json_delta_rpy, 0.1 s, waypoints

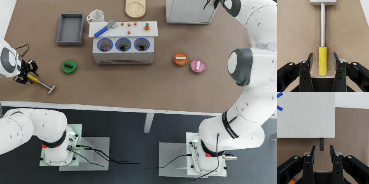R 719 -422 238, 34 2 -94, 5 -100 0, 36. L 285 572 27, -5 -13 -99, -89 45 -1, 48. Camera -187 -27 1094, 37 1 -93, 6 -100 1

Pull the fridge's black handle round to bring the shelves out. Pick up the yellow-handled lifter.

{"right": {"position": {"x": 10.1, "y": -0.7, "z": -9.7}, "rotation": {"roll": -0.3, "pitch": 0.4, "yaw": -0.2}, "grip": 0.42}, "left": {"position": {"x": 1.2, "y": 2.0, "z": -9.9}, "rotation": {"roll": 0.4, "pitch": 1.0, "yaw": -0.1}, "grip": 0.54}}
